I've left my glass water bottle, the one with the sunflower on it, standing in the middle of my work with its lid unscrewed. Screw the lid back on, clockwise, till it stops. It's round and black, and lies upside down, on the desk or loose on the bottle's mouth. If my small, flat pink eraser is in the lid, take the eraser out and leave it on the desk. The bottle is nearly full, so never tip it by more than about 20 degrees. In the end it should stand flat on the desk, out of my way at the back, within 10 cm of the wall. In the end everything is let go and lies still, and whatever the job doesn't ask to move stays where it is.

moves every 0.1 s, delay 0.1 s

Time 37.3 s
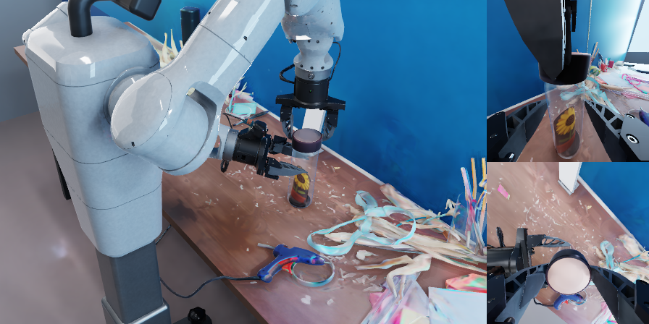C535 R535664505500600500598500479067e515552446 L536679504597521484484500401059e404645550

R500499500500503500490
R500499500500507500490
R500500500500500500490
R500500500500500500490
hold
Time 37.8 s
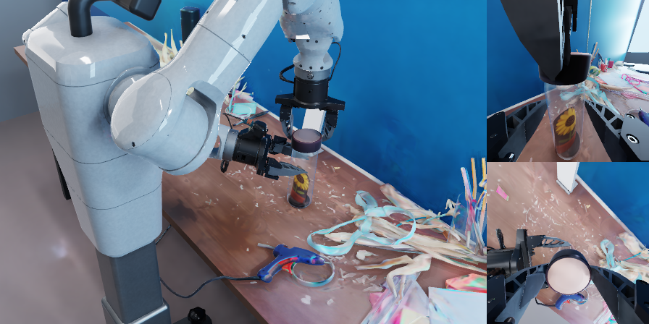C535 R535664505500600500597500476067e514552447 L536679504597521484484500401059e404645550

hold
hold
hold
R500500500500500500514
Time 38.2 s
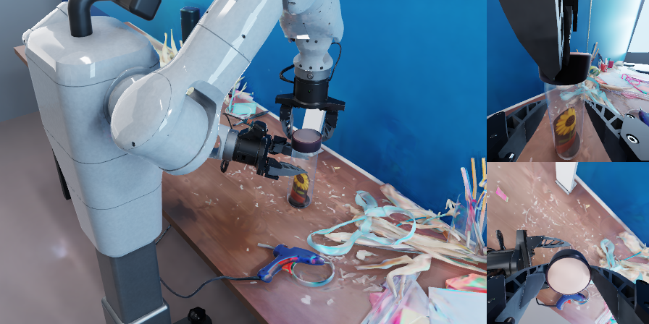C535 R535664505500600500597500475067e514552447 L536679504597521484484500401059e404645550

R500500500500500500512
R500500500500500500510
hold
hold
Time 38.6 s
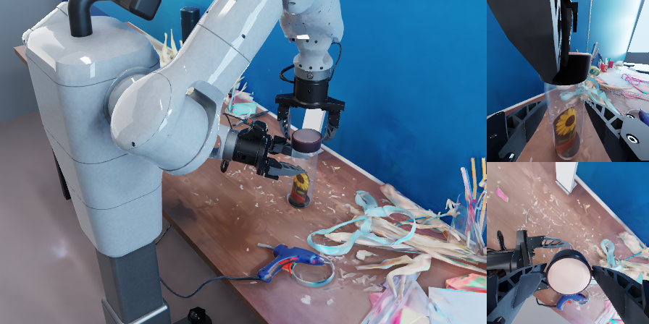C535 R535664505500600500597500475078e514551447 L536679504597521484484500401059e404645550

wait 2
R500495500
R500490500
R500478500 L500498500
R501468499e484483494 L500496500
R506461492e482479487 L503490503
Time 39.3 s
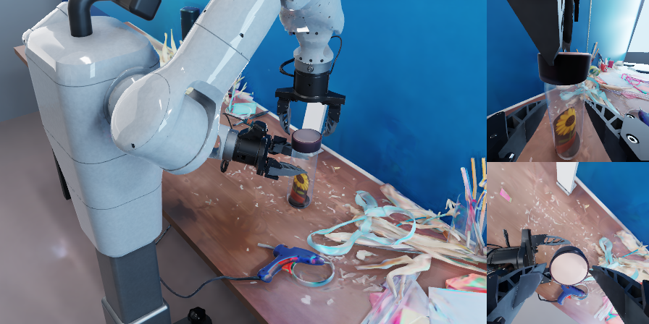C535 R534658504499600499597501475078e513549444 L536679504596521484484500401059e405645550

R512459483 L507486506500498500490
R512468478 L516483512500496499490
R511477477 L523485515500494498490
R507487481e489489490 L532489523500492498490
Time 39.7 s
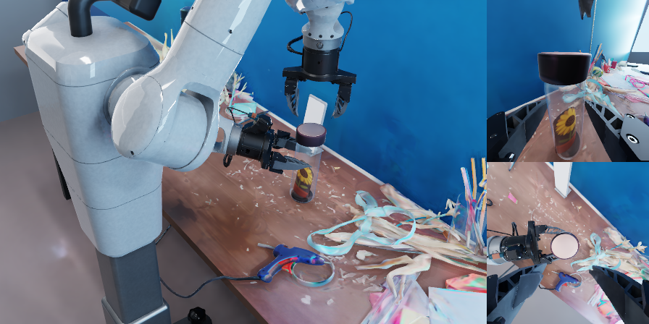C535 R538644498500600500597500475078e508542437 L540676507597522488487500401059e407645550

R505493487e484490500 L538494527500490499490
R505497491 L540494531501489499490e526516484
R502499496 L540495530500490499490e527516482
Re486496511 L537497528499490499490
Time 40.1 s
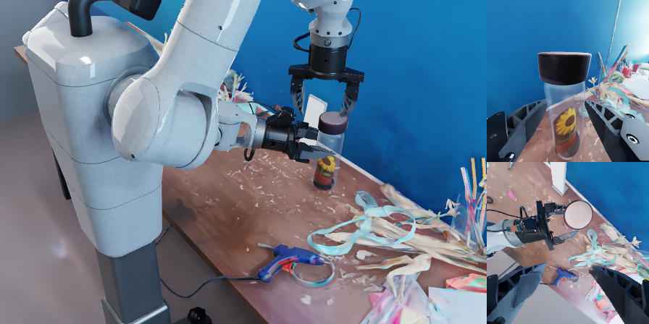C535 R540641493500600500597500475078e505539435 L554674518598522501501500400059e417650546

Re482496515 L535499526500490499490
R502500498 L527501520500493499490
L520504516500495499490
Re484498514 L511506509501497499490
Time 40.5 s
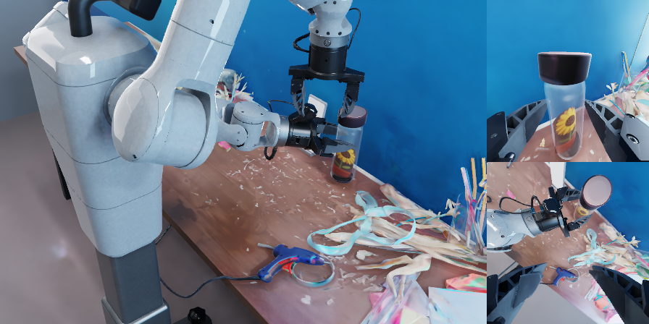C535 R540641493500600500597500475078e501538438 L566676527597522512513500401059e426653541

Re479498518 L505506503
R502499498 L502505501
L501503500e499505494
L501501499e499504495
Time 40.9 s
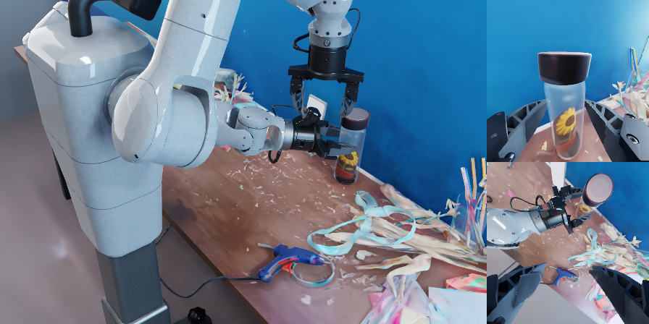C535 R540641493500600500597500475078e497538441 L568679529597521514514501401059e428654539

Re483500515 L501502499
Re484500514 L500501499
R502499498
hold
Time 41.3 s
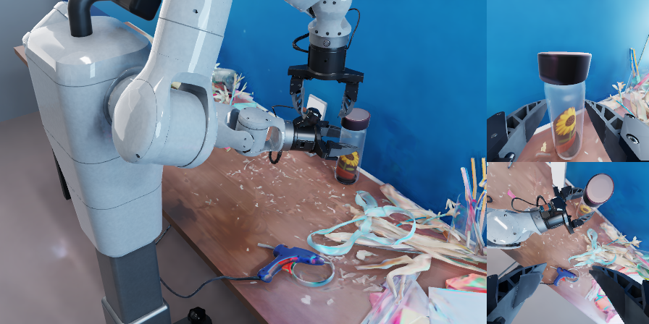C535 R540641493500600500597500475078e494538444 L568679529597520514514501401059e428655538

hold
hold
hold
hold
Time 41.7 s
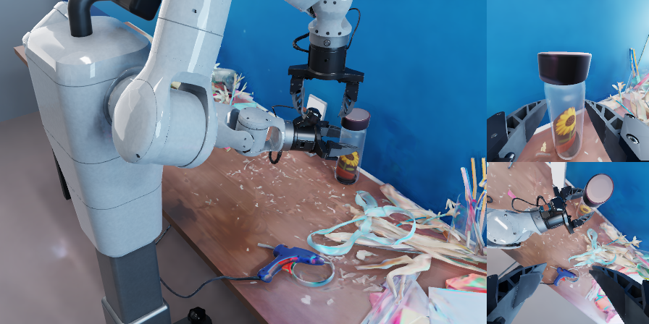C535 R540641493500600500597500475078e494538444 L568679528597520514514501401059e428655538

hold
hold
hold
L500501500500500500520
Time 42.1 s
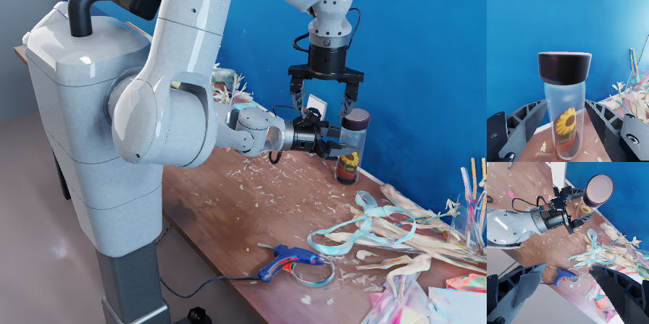C535 R540641493500600500597500475078e493538444 L568679528597520514514501401059e428655538

L500501500500500500520
L500501500500500500516
hold
hold
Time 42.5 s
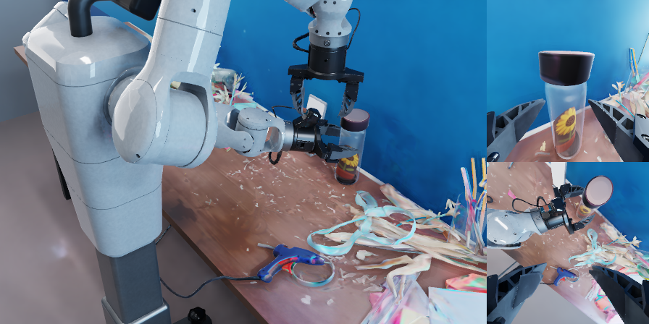C535 R540641493500600500597500475078e493538444 L568679528597521514514501401077e428655538

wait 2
L497498500
L494497499
L485495499
L478494499
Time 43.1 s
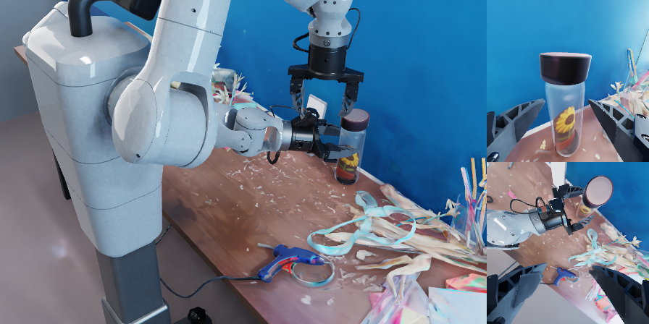C535 R540641493500600500597500475078e493538444 L565678528597520514514501401077e425654539

L471492497
L466489495
L469490495
L474492496e475500501
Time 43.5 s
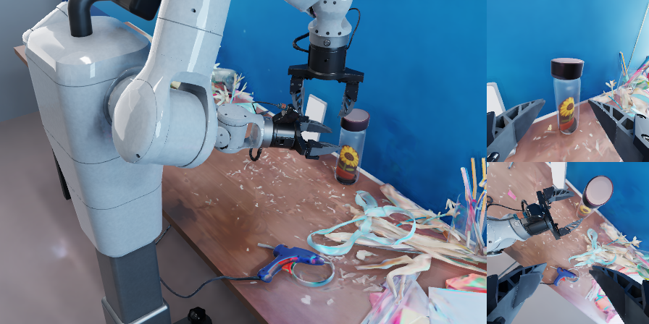C535 R540641493500600500597500475078e493538444 L554675526597520514514501401077e416654542

L482495498e482501499
L488497499
L495498501
L498499501
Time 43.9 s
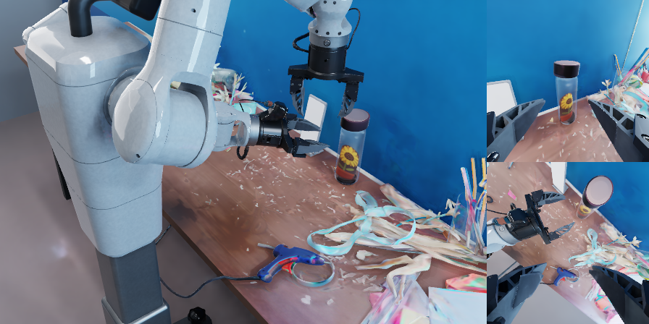C535 R540641493500600500597500475078e493538444 L548673525597520514514500401077e410653542

L499499502
L499500502
hold
hold
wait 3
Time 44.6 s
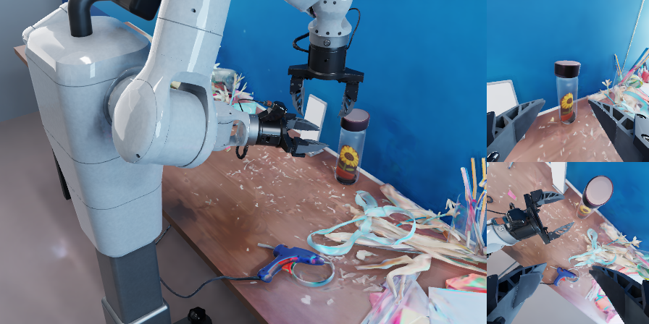C535 R540641493500600500597500475078e493538444 L547673525597520514514500401077e409653542

hold
hold
hold
hold
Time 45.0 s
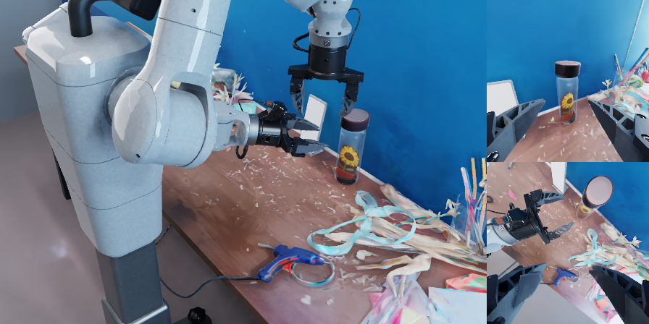C535 R540641493500600500597500475078e493538444 L547673525597520514514500401077e409653542

hold
hold
hold
hold
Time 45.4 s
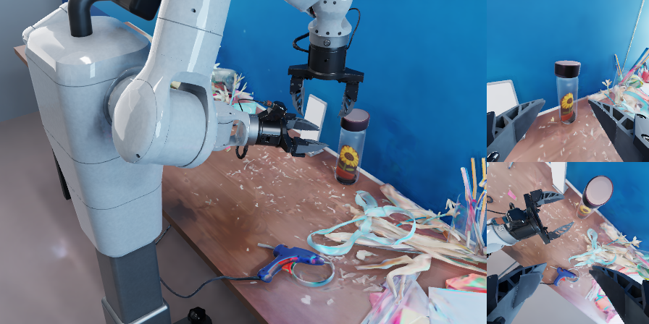C535 R540641493500600500597500475078e493538444 L547673525597520514514500401077e409653542

hold
hold
hold
hold
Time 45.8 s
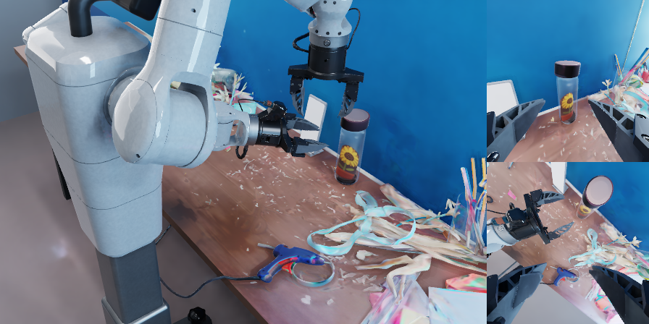C535 R540641493500600500597500475078e493538444 L547673525597520514514500401077e409653542

done
